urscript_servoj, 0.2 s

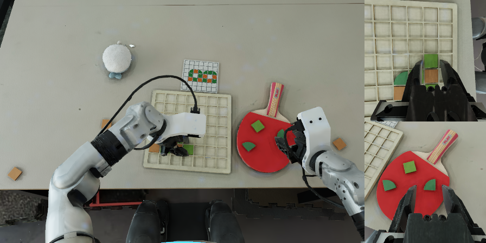R joints -1 -73 8 -10 68 36 6, 296 -260 53, 69 21 -69, 29 -96 0, 45. L joints -65 29 -63 22 -23 36 -64, 283 -11 21, -15 -53 -83, -99 7 13, 33. Camera 89 3 678, 38 -1 -93, -2 -100 0
servoj([-0.0173, -1.2745, 0.1339, -0.1815, 1.1793, 0.6221, 0.1078]) # right
rq_move(117) # right
servoj([-1.1382, 0.5112, -1.0940, 0.3789, -0.3955, 0.6232, -1.1087]) # left
rq_move(155) # left

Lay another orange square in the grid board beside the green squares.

rq_move(116) # right
servoj([-1.1443, 0.5067, -1.0959, 0.3850, -0.3900, 0.6157, -1.1115]) # left
rq_move(138) # left
